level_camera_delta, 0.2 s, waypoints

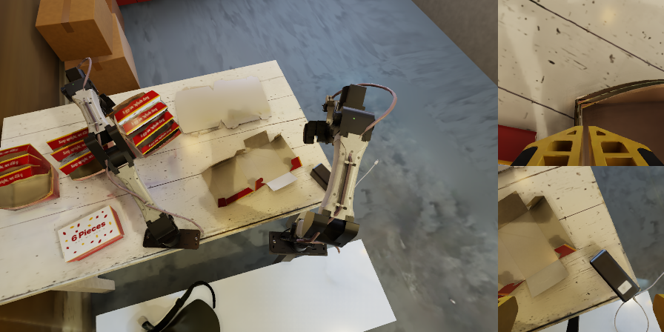R 251 685 457, 2 89 45, 100 0 -4, 94. L -562 860 678, -15 92 35, 72 -14 68, 2. Camera 989, 1 89 46, 100 -2 0

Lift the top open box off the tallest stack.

R500500500 L503504501500500499499
